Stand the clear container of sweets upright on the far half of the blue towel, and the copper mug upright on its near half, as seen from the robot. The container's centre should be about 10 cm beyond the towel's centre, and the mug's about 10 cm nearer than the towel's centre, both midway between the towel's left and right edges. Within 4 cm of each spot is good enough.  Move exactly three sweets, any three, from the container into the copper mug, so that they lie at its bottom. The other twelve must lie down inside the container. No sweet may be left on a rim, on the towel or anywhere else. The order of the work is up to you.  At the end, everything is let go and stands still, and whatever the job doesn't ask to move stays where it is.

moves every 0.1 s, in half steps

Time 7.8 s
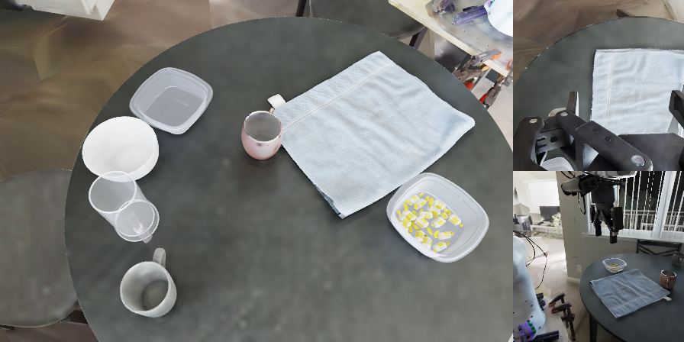C563 R602589458492599493560499420088e721532499

R484510484500500500460
R468520467498500500460
R435542432496500501460
R410558405494502501466
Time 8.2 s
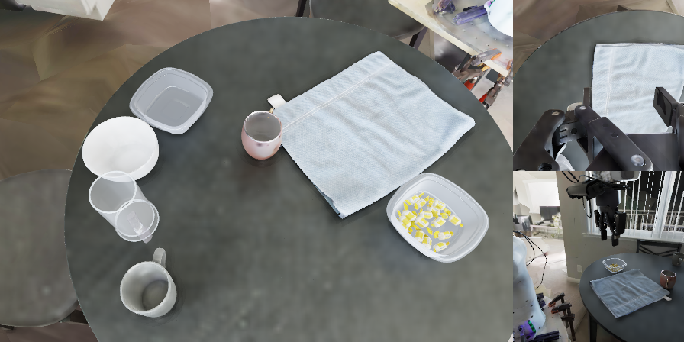C563 R598591454491599492561499420059e717529497

R391572384494504499476
R382580377494504497486
R374578375492506497500
R368572377492506499500
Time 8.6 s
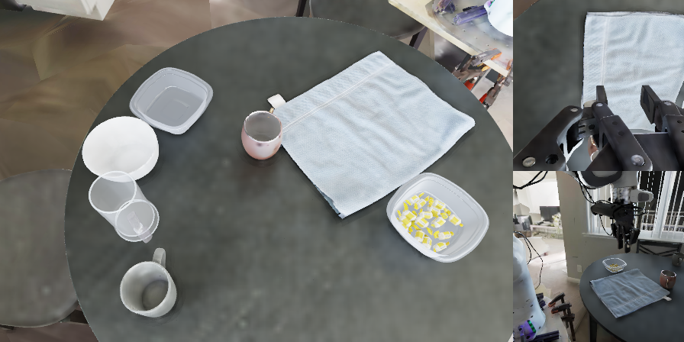C563 R583604436491599489560497420040e700522488

R364568378490506499500
R362568378490506501500
R362568376490506501500
R360570377492504501500
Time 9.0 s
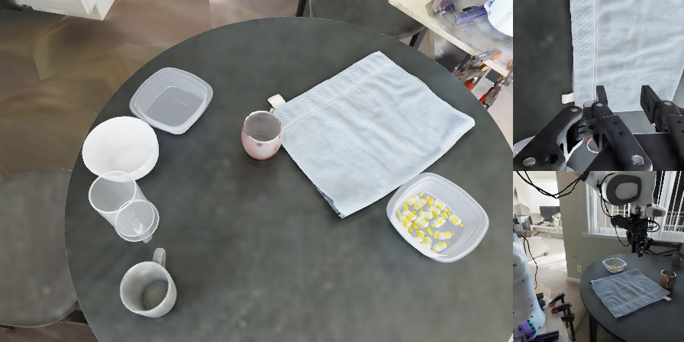C563 R566615418490598483557492418040e679519474

R360572377492502503500
R358572377492500503500
R356574375492500503500
R356574373491500505500
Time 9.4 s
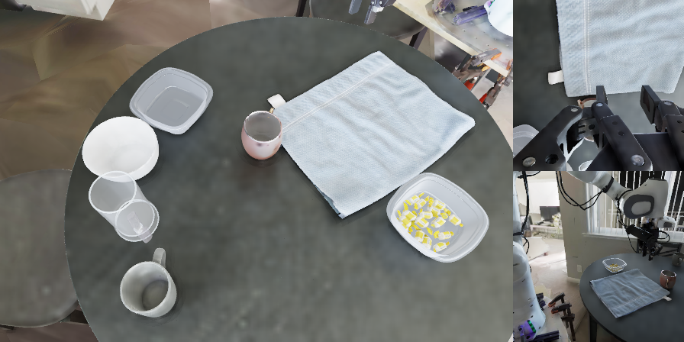C563 R549626401489597479555488418040e661525456

R354574371491500505500
R357576369491498505500
R357580369491498505500
R356582371491498505500
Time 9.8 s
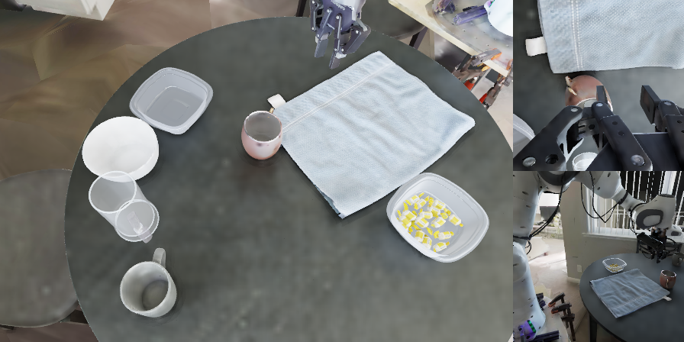C563 R532637383488596476555486417040e645537442

R362588378492498503500
R367592381492500503500
R389592398492500501500
R409588413494502499500
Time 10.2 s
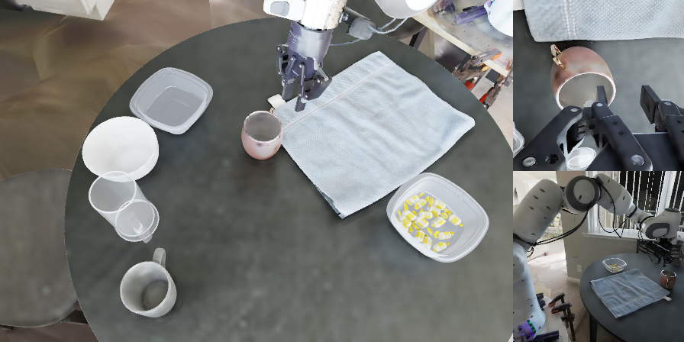C563 R516651368485595474556486418040e631555432

R436568437494502497500
R456550453
R470524470494502497500
R480504481
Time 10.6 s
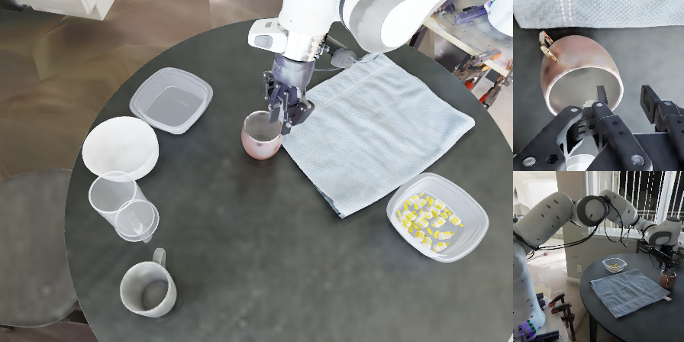C563 R510660362485595474556486418040e625568429

R488494486
R493490491497502495500
R497492492497502495500
R497496492
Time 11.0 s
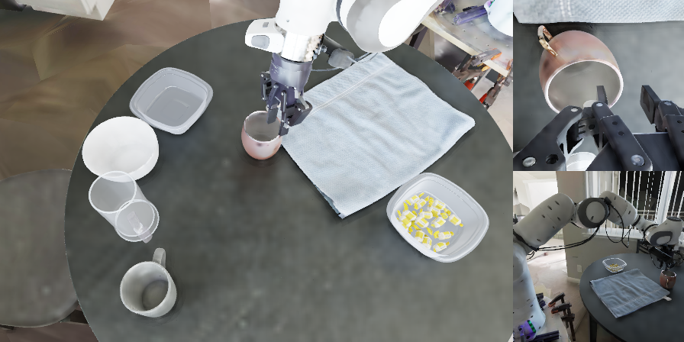C563 R510660361486595473556485418040e624569429

R497498494
R499500496
hold
hold
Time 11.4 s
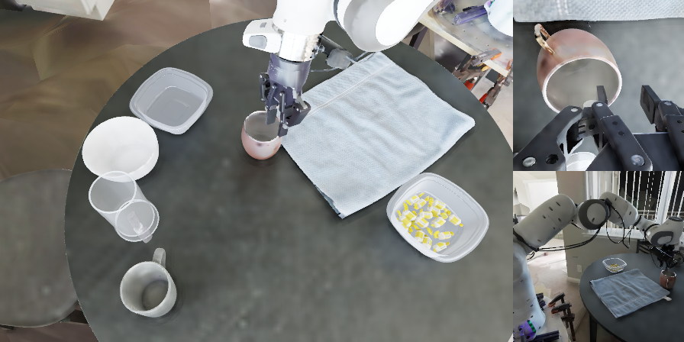C563 R509660361486595472555484418040e623570429

hold
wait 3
R501516496
R497534490
R496550483
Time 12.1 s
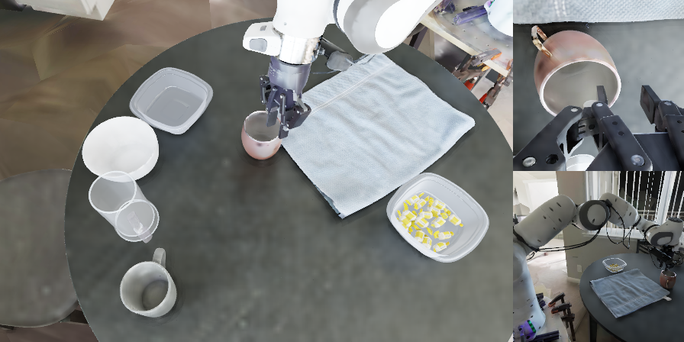C563 R510662360487595472555483418040e623572428

R493560479
R489552480
R484542484
R484522488497500506460
